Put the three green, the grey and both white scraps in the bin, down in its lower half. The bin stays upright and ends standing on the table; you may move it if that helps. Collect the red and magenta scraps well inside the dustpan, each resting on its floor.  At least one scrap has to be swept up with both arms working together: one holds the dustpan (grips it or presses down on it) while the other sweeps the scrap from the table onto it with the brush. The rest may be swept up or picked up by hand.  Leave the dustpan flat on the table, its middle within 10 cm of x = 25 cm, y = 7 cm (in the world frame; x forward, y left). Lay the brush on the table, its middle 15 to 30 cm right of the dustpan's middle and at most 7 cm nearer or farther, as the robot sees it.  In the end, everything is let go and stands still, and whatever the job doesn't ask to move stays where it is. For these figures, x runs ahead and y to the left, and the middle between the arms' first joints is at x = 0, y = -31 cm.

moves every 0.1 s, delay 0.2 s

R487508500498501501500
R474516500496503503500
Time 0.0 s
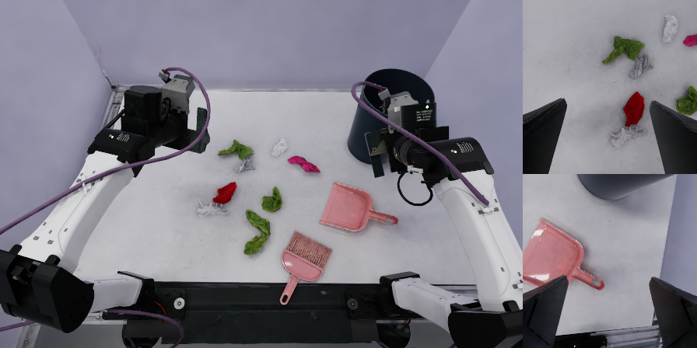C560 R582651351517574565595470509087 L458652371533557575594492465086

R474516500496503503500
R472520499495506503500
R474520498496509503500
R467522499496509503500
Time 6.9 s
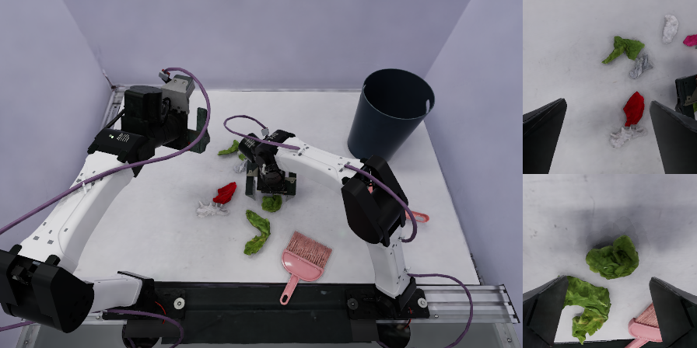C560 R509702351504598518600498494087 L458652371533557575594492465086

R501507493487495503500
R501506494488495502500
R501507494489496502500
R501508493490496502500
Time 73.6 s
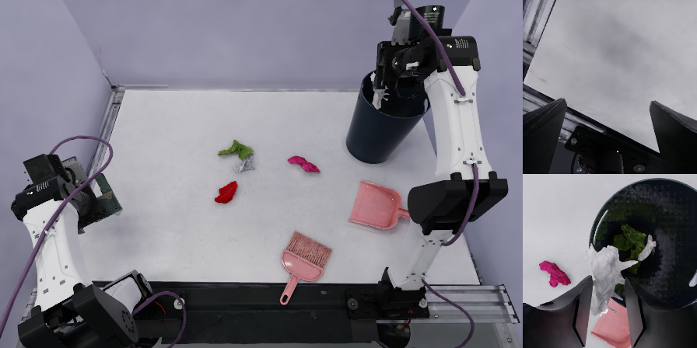C560 R581635398500571571600500500034 L399680323478591536585500553086

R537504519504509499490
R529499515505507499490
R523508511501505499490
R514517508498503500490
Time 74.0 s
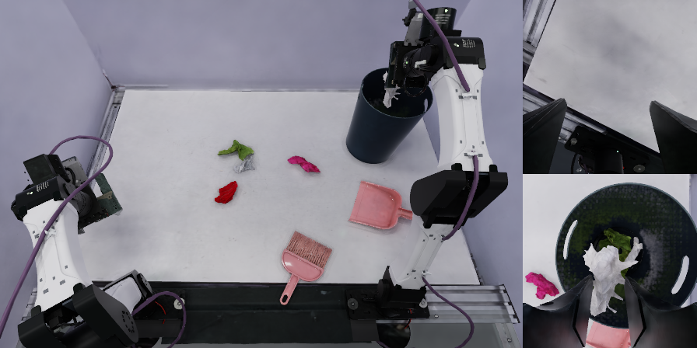C560 R590641402505572569600500492034 L399680323478591536585500553086

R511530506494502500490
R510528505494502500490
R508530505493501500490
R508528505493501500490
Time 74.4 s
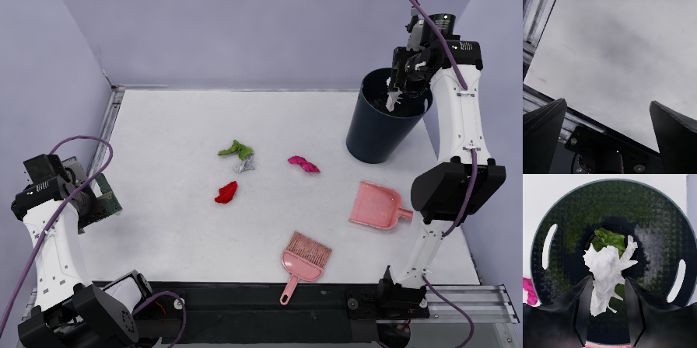C560 R592650404506577564600500491034 L399680323478591536585500553086

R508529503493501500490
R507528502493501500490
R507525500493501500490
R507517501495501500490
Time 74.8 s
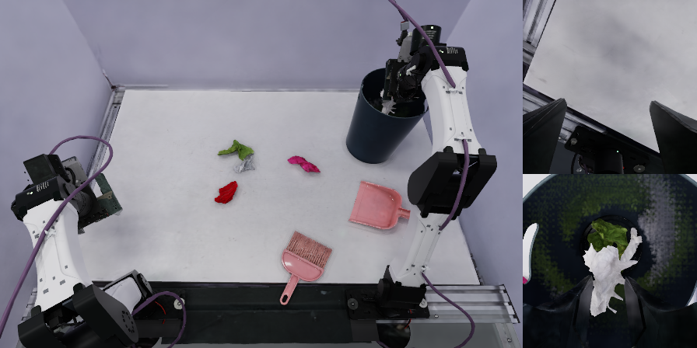C560 R592661405505583556600500491034 L399680323478591536585500553086

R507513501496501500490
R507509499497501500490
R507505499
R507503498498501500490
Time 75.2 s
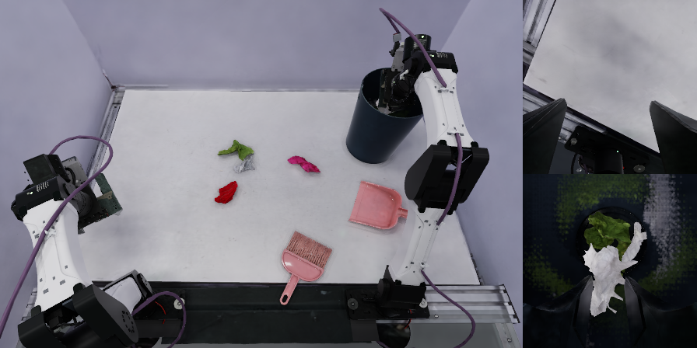C560 R592668406505586551600500491034 L399680323478591536585500553086

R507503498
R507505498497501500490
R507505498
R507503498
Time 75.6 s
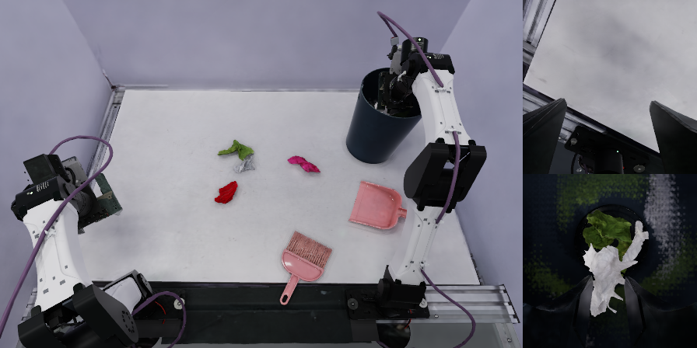C560 R592671406505587549600500491034 L399680324478591536585500553086

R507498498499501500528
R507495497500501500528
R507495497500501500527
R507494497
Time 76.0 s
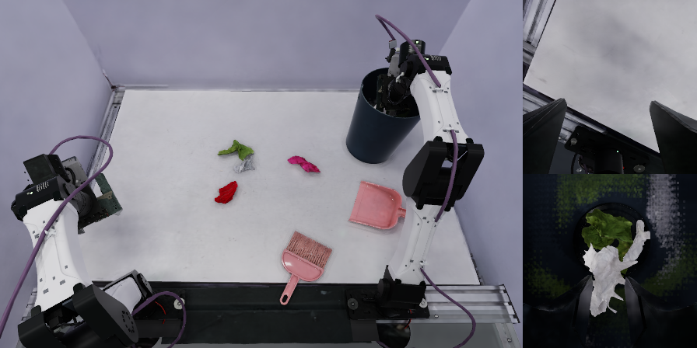C560 R592673406505588548600500491058 L399680324478591536585500553086

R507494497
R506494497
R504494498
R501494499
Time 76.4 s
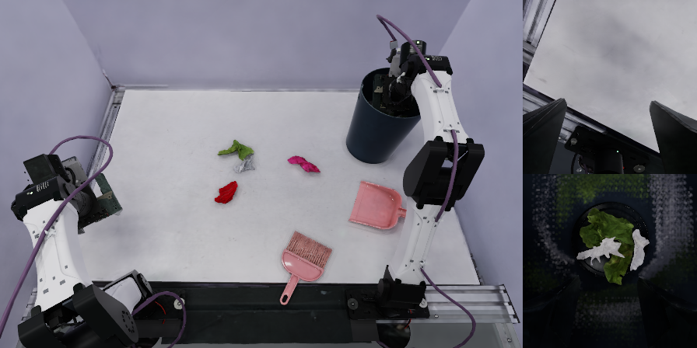C560 R594673405505588547599500489061 L399680324478591536585500553086

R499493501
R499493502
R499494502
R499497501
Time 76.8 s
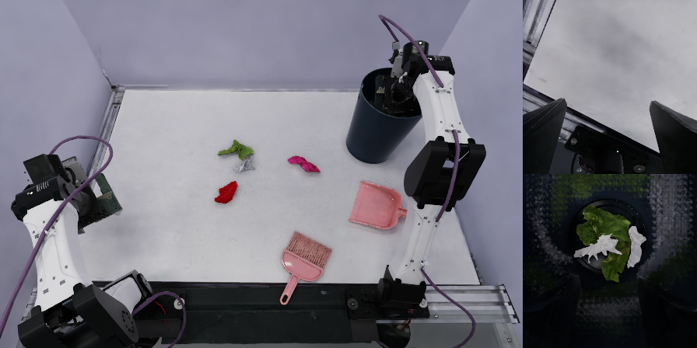C560 R594672405505588547599500489061 L399680324478591536585500553086

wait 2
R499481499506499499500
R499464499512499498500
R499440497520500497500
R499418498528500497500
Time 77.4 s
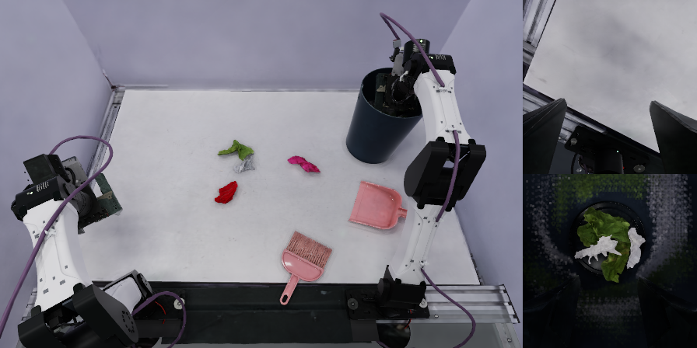C560 R594671405505588548599500489061 L399680324478591536585500553086

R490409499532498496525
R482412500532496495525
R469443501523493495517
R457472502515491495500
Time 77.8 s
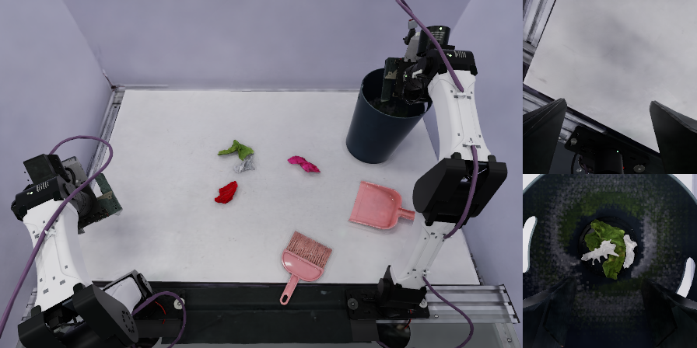C560 R593646402507572569599500490084 L399680324478591536585500553086

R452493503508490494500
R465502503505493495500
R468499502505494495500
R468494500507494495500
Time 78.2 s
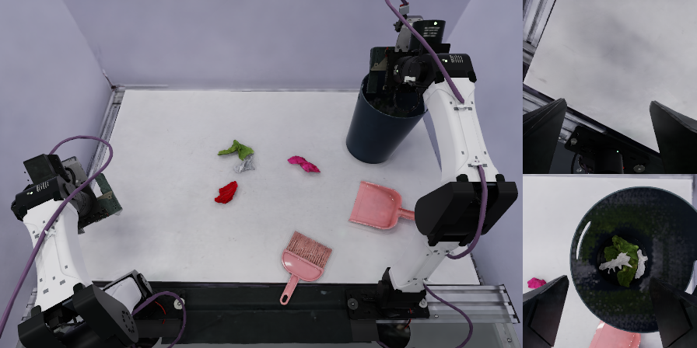C560 R579641400501566575600497501085 L399680324478591536585500553086

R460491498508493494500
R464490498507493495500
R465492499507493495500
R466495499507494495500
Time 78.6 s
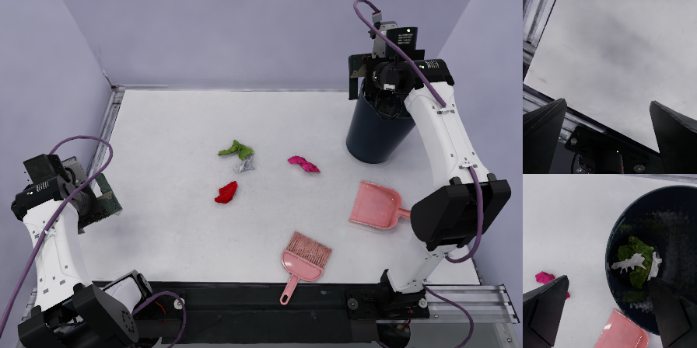C560 R567642399497565576599494509085 L399680324478591536585500553086

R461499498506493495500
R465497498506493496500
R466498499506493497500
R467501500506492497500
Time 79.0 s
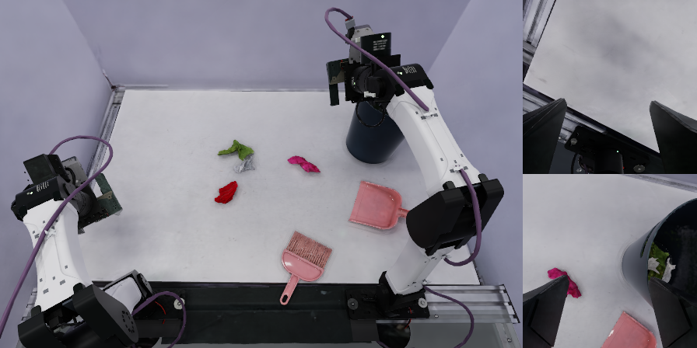C560 R555644397493564577598490517085 L399680324478591536585500553086

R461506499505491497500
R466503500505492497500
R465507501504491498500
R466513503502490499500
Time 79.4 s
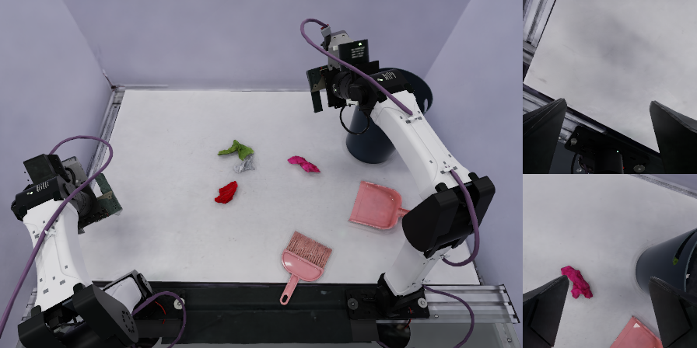C560 R544646396487563576596488526085 L399680324478591536585500553086

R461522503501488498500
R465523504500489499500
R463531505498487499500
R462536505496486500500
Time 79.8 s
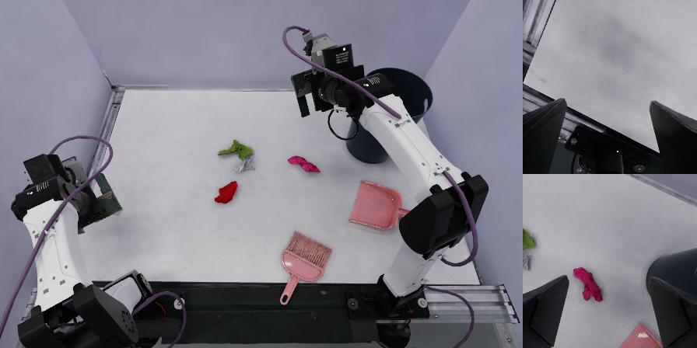C560 R535647395481562576593486535085 L399680324478591536585500553086

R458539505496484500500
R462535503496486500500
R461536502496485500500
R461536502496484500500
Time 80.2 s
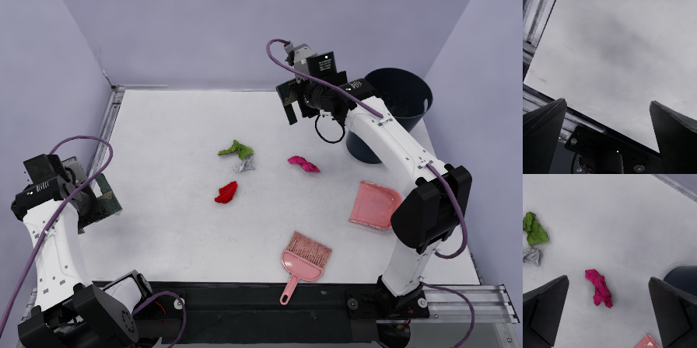C560 R526656395473566570588488546085 L399680324478591536585500553086

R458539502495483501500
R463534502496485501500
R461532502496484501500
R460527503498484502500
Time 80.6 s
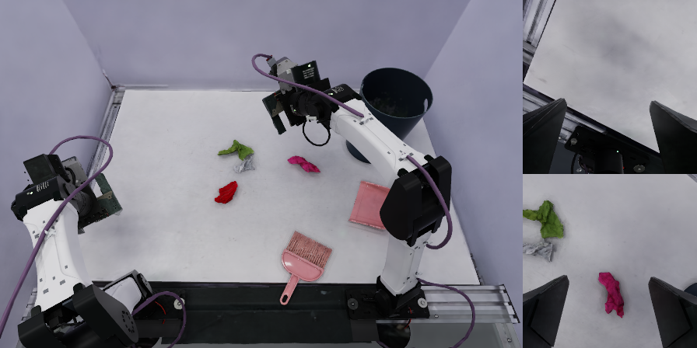C560 R518667394466571561582491557085 L399680324478591536585500553086

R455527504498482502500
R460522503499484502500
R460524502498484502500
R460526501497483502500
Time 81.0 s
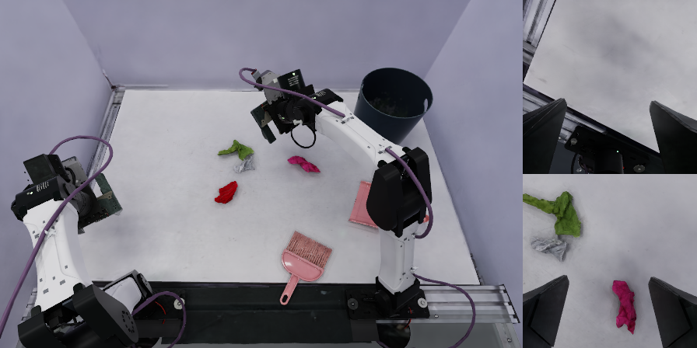C560 R509676395459575552574494567085 L399680324478591536585500553086

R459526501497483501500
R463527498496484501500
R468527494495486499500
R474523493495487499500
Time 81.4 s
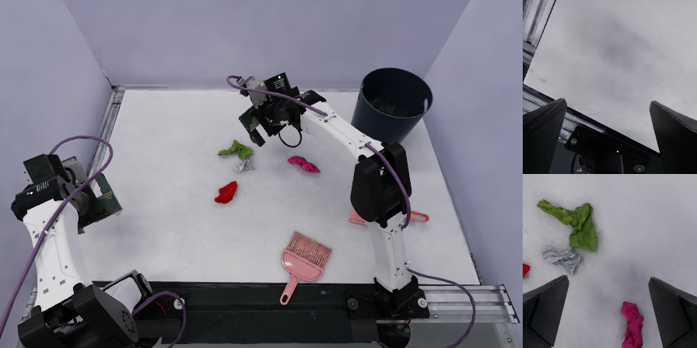C560 R499682397452575545565496576085 L399680324478591536585500553086

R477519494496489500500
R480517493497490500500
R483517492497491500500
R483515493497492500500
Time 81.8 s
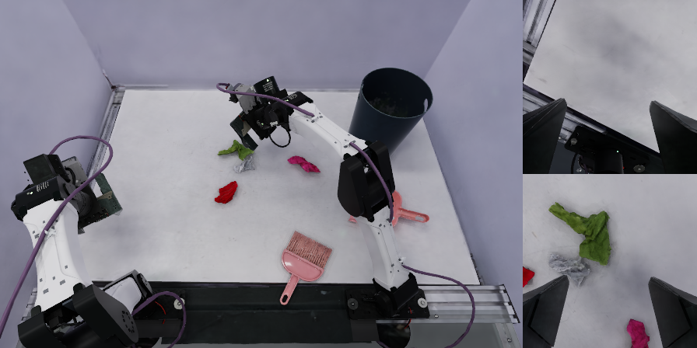C560 R494687396449577539558498581085 L399680324478591536585500553086

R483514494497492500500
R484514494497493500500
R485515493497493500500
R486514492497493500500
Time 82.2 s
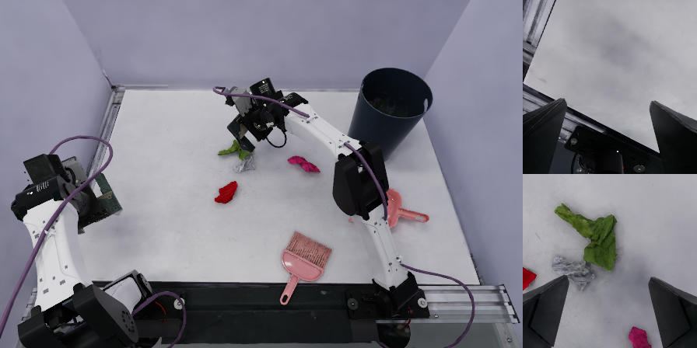C560 R491689397448577536555498583085 L399680324478591536585500553086

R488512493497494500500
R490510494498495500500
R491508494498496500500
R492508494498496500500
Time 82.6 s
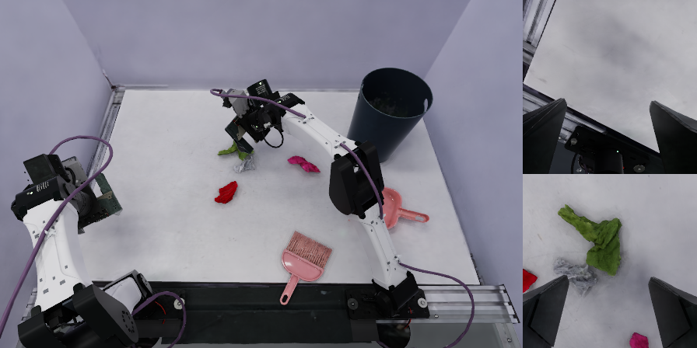C560 R490691396447578534553499585085 L399680324478591536585500553086

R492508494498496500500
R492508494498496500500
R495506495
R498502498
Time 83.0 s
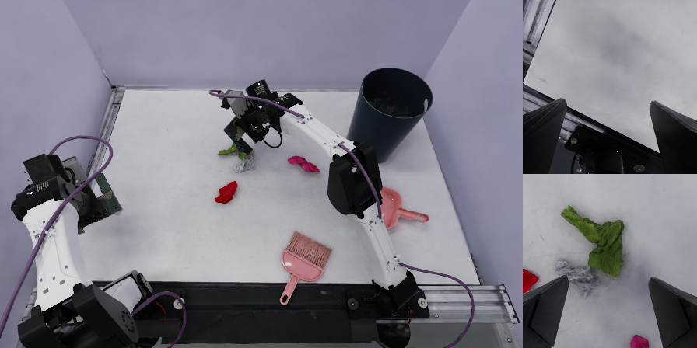C560 R488692395447578532551500586085 L399680324478591536585500553086

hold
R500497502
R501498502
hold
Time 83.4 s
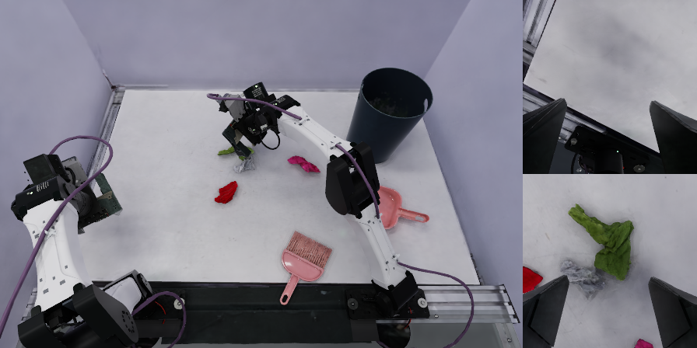C560 R487693394446579530549501587085 L399680324478591536585500553086

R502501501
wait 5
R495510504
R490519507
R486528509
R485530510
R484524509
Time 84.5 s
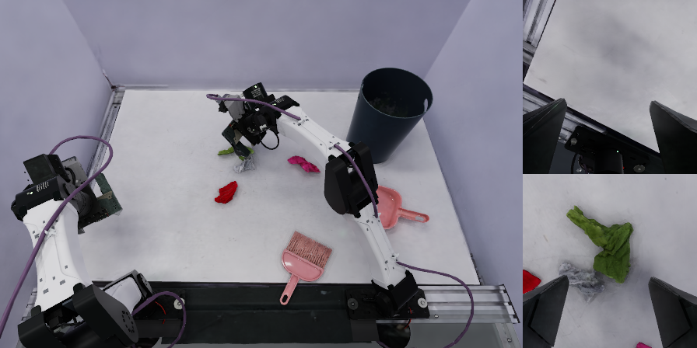C560 R487697395447579529549501587085 L399680324478591536585500553086

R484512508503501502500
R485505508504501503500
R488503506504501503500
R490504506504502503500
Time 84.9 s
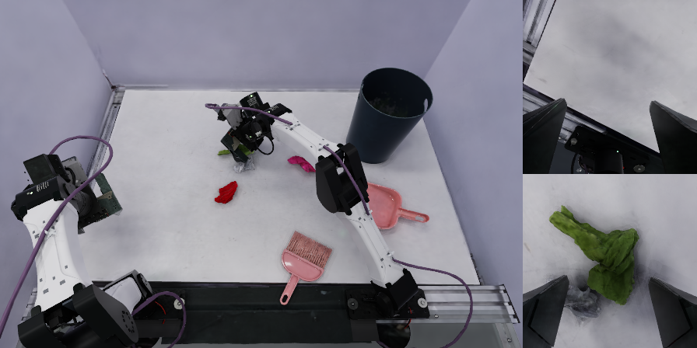C560 R485706396447581527549503587085 L399680324478591536585500553086

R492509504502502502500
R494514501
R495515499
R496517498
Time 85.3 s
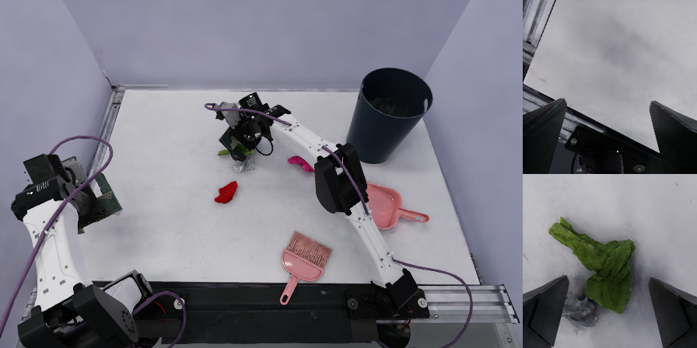C560 R483706398445578530549501587085 L399680324478591536585500553086

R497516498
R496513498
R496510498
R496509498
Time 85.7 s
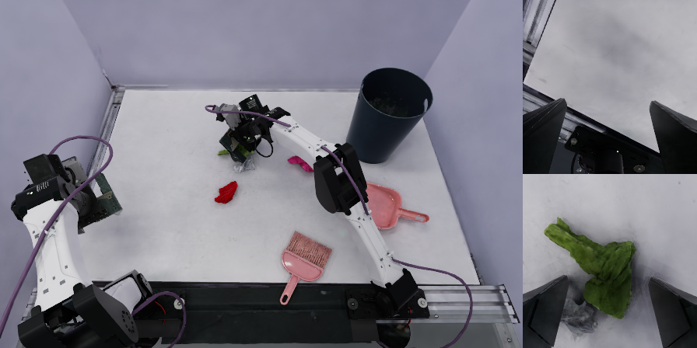C560 R483708398445578530549501587085 L399680324478591536585500553086

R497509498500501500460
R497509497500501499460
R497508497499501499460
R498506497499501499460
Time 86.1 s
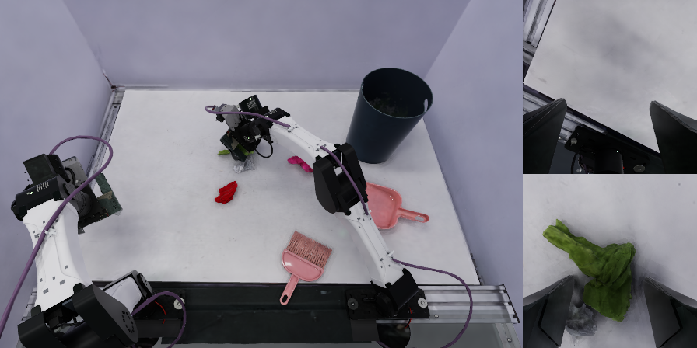C560 R483708399445578531549500587047 L399680324478591536585500553086

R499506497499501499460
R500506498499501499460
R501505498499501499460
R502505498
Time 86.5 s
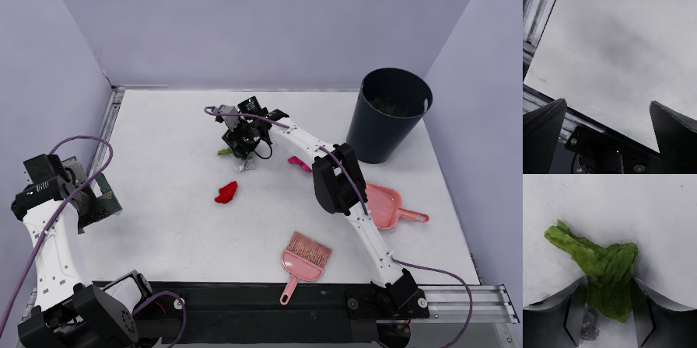C560 R482708398445578531549500587045 L399680324478591536585500553086

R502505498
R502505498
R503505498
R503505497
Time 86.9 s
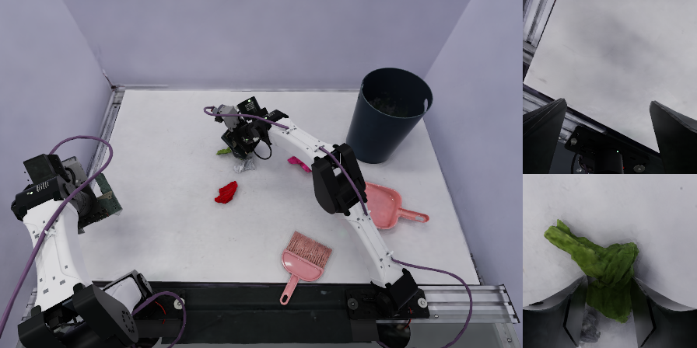C560 R482708398445577532550500587045 L399680324478591536585500553086

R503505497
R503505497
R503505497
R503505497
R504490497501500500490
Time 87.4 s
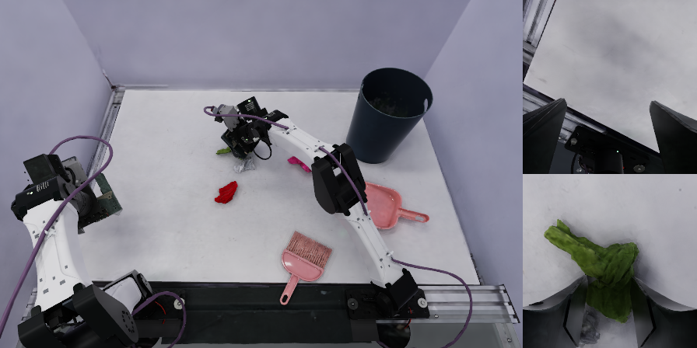C560 R481708399445577532550500587045 L399680324478591536585500553086

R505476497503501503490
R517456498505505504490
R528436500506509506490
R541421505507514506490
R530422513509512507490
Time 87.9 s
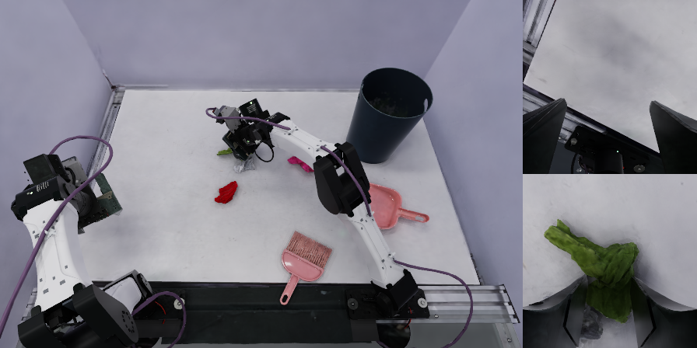C560 R484708395446578532552501586045 L399680324478591536585500553086

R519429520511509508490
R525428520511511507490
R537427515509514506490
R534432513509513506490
